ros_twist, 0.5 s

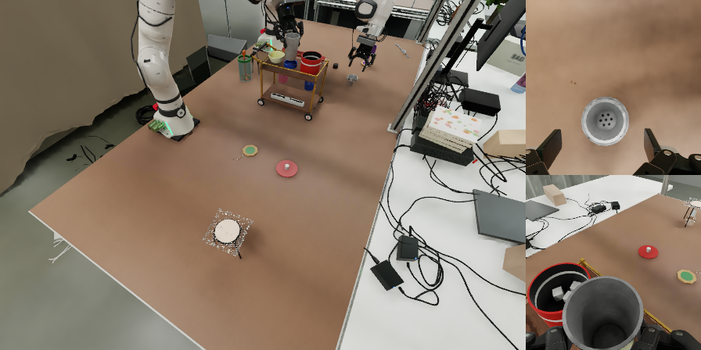R 398 -62 318, 54 -54 -64, -70 -71 1, 63. L 666 318 94, -8 -33 -94, -97 24 0, 87. Camera 825 -1088 780, -30 52 -80, 87 49 -1

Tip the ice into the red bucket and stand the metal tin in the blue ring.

right_twist: {linear: {x: 0.000, y: -0.001, z: -0.015}, angular: {x: -0.01, y: 0.00, z: 0.00}}
right_gripper: {position: 0.022}
left_twist: {linear: {x: 0.000, y: 0.000, z: 0.000}, angular: {x: 0.00, y: 0.00, z: 0.00}}
left_gripper: {position: 0.087}
